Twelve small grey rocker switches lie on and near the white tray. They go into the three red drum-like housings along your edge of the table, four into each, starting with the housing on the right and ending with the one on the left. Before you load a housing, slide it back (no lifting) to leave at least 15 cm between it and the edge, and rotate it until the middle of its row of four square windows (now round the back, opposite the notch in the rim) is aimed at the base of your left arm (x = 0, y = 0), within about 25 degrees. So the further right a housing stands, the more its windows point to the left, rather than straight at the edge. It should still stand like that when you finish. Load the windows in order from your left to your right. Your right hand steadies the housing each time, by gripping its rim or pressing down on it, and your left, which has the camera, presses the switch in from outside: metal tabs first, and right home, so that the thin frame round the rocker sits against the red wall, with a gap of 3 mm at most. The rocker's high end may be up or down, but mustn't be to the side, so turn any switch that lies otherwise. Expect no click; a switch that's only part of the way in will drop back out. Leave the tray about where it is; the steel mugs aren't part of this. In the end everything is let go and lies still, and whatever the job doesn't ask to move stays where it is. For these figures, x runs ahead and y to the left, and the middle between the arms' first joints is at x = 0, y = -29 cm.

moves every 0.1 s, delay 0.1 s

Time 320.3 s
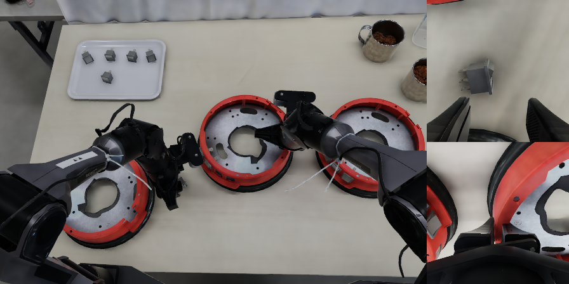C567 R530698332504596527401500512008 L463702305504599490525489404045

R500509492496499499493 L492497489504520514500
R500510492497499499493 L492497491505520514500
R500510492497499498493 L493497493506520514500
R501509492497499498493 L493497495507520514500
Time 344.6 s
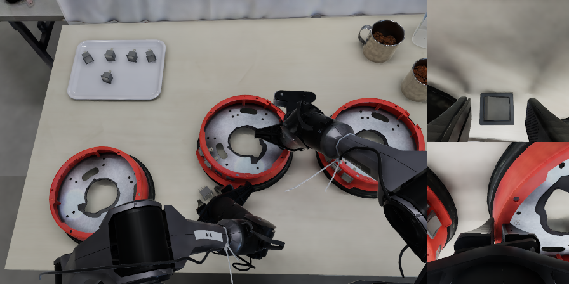C567 R530698332504596527401500512008 L483709302460576551421499439044

R500509492497499499493 L501502500
R500509491496499498493
R500510492496499499493
R500509492497499499493
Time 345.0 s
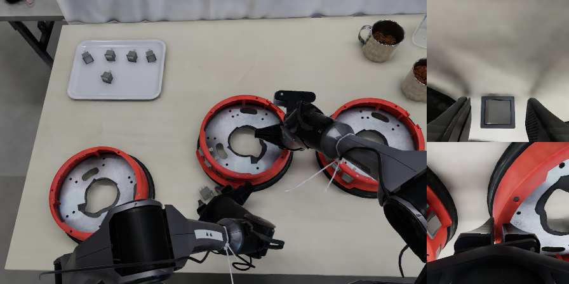C567 R530698332504596527401500512008 L484710302460577551421500438044

R501509492497499498493
R500509492497499498493
R500509492497499499493
R500509492497499499493
R500510491496499498493 L500500500500500500494
R500510492497499498493 L500500500500500500494
R500509492497499499493 L500500500500500500488
R500509492497499499493 L500500500500500500488
R500509492497499498493 L500500500500500500488
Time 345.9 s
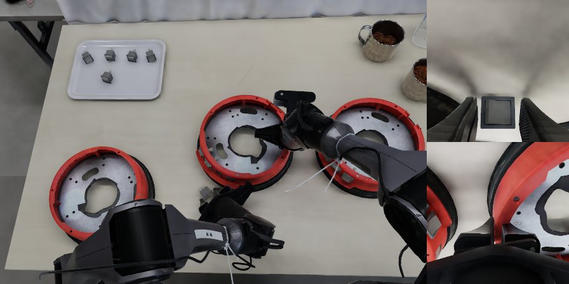C567 R530698332504596527401500512008 L484710302460577551421500438029

R500510492497499498493 L500500500500500500488
R500510492496499499493 L500500500500500500488
R500509492496499499493 L500500500500500500489
R500509492497499498493 L500500500500500500491
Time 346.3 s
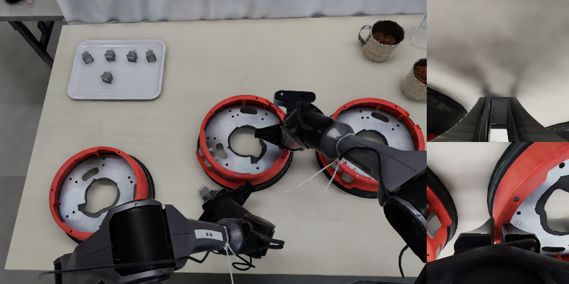C567 R530698332504596527401500512008 L484710302460577551421500438011

R501509492497499498493 L500500500500500500493
R501509492497499498493 L500500500500500500495
R500510492496499499493
R500510492496499499493
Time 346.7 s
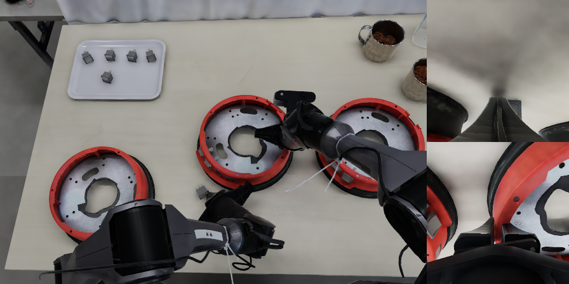C567 R530698332504596527401500512008 L484710302460577551421500438000

R500509492497499498493
R501509492497499498493
R500509492497499498493 L500495500
R500509492497499499493 L500491500
R500509492497499499493 L501478501501500499500
R500510492496499498493 L502466502501499497500
R500510492497499498493 L504448504503499491500
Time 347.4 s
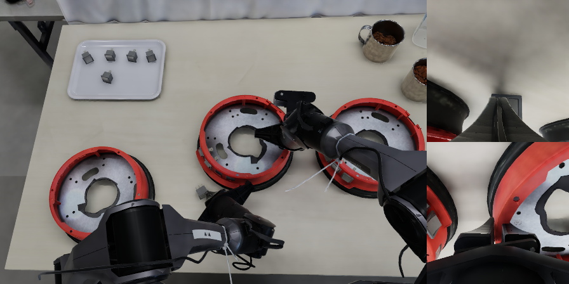C567 R530698332504596527401500512008 L484706303461577551421501438000

R500509492497499499493 L506437505505499485500
R500509492497499499493 L504433506507499481500
R500510492497499498493 L499434507507499480500
R500510492497499498493 L496444512508500480500
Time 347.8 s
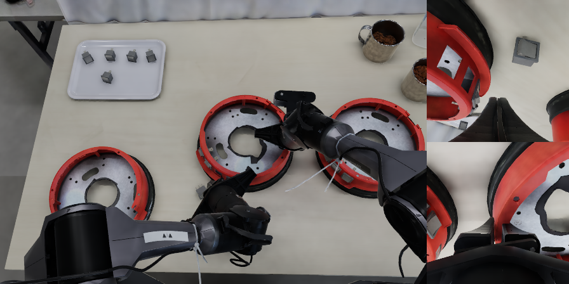C567 R530698332504596527401500512008 L487686304476580556424521438000

R500509491496499499493 L495453517508500480500
R500509492496499499493 L496465524508502479500
R500510492497499498493 L499472528508503477500
R501509492497499498493 L500481530507505477500
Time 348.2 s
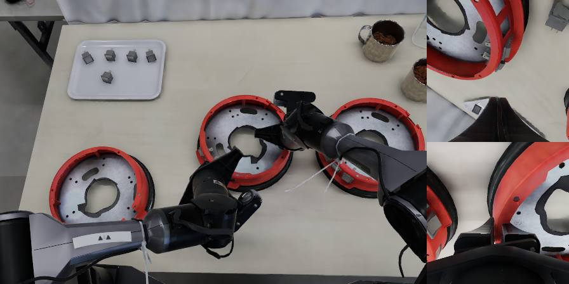C567 R530698332504596527401500512008 L484674311493578563431542441000

R501509492497499498493 L502486531507507476500
R500509492497499499493 L502494528505510477500
R500510492497499499493 L502499523504512477500
R500510492497499498493 L501506512500514478500
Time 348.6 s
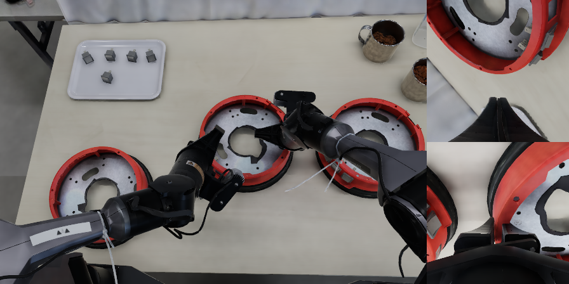C567 R530698332504596527401500512008 L482673321516573566439560448000

R500509492497499499493 L501512503497515479500
R500509491496499499493 L502516491494516481500
R500510491496499498493 L503518482491517483500
R501509492497499498493 L504517474488516485500
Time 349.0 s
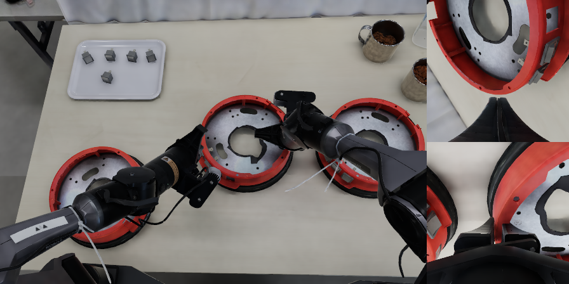C567 R530698332504596527401500512008 L481681320540572557445568452000

R501509492497499498493 L505516470487516486500
R500509492497499499493 L506515466485515487500
R500509492497499499493 L507515465484515487500
R500510492496499498493 L508515465483514487500
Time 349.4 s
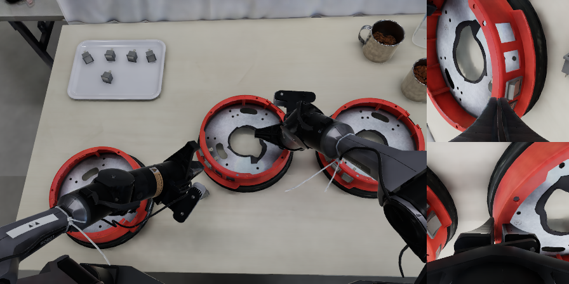C567 R530698332504596527401500512008 L482687310558572537447569450000

R500509492497499499493 L509515466483514488500
R500509492497499499493 L512515471484514488500
R500509492497499498493 L515516475484515488500
R500509492497499498493 L516517480485514486500
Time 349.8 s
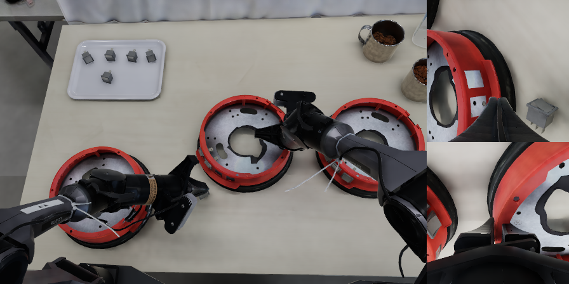C567 R530698332504596527401500512008 L484693300571569514448564443000

R500510492496499499493 L516515485487512485500
R500510491496499499493 L513507493492508487500
R500509492497499499493 L510505499496504490500
R501509492497499498493 L507506501498502493500
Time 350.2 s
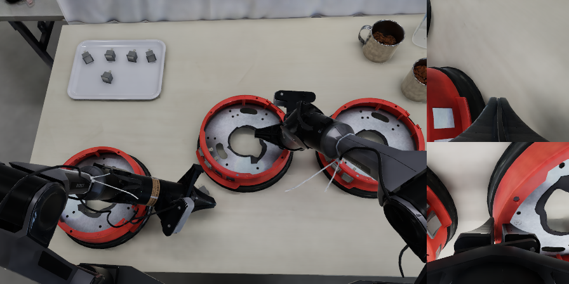C567 R530698332504596527401500512008 L488699295580560497450563440000

R500509492497499498493 L506508502499501495500
R500509492497499499493 L505506503500500495500
R500509492496499499493 L505505503500500495500
R500510491496499498493 L505504504501500496500
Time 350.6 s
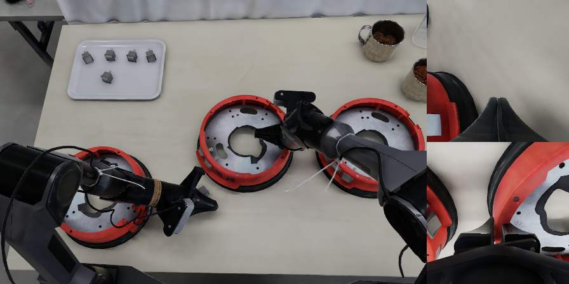C567 R530698332504596527401500512008 L488703295581558494451563440000

R501509492497499498493 L504504504501500497500
R500509492497499498493 L504502504
R500509492497499499493 L503500504
R500510492497499499493 L503499504
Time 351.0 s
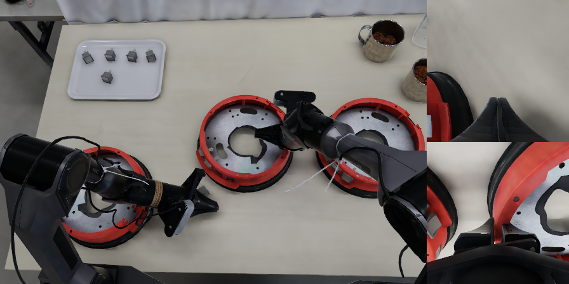C567 R530698332504596527401500512008 L489705295582557494451563440000

R500509492497499498493 L503498504
R500509492497499499493 L503498504
R500510491496499499493 L503497504501499498540
R500510492496499498493 L504497504501499498540
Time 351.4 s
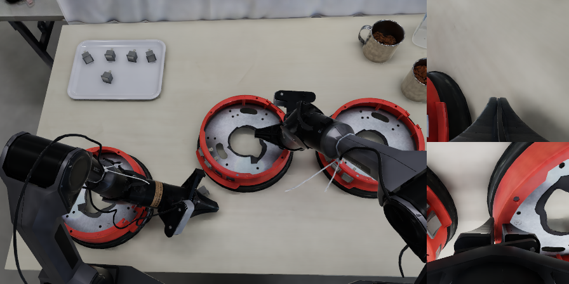C567 R530698332504596527401500512008 L489705295582557494451563440012

R501509492497499498493 L504496504501499498531
R501509492497499498493 L503496503501499498511
R500510492497499499493 L502497503
R500510492496499499493 L502498502
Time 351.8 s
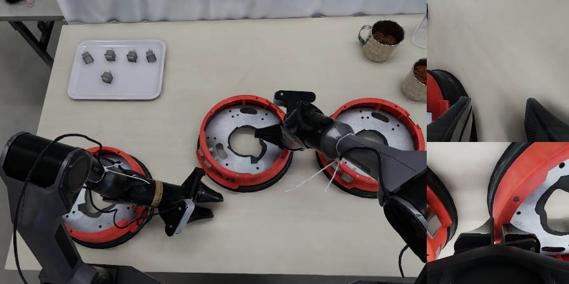C567 R530698332504596527401500512008 L489705296583556495453564440043

R500509492497499498493 L501499501
R500509492497499498493
R500509492497499498493
R500510492496499499493
R500510491496499499493
R500509492497499498493
R501509492497499498493
R500509492497499498493
R500509492497499499493
R500509491496499499493
R500510491496499498493
R500509492497499498493
R500509492497499498493
R500510491496499499493
R500509492497499499493
R500509492497499498493 L496499500
R501509492497499498493 L492499500
R500509492497499499493 L486497500
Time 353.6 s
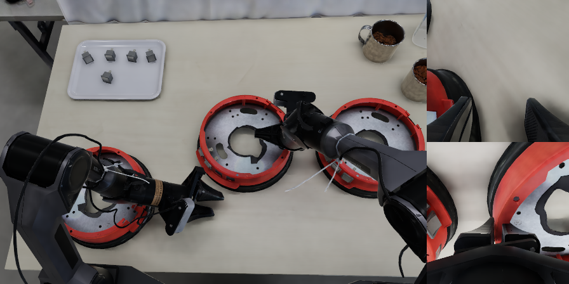C567 R530698332504596527401500512008 L489704297583556496454565439043

R500510491496499499493 L482495498
R500510491496499498493 L484487499498499500500
R500509492497499498493 L488479500496497500500
R501509492497499498493 L494479502492490500500
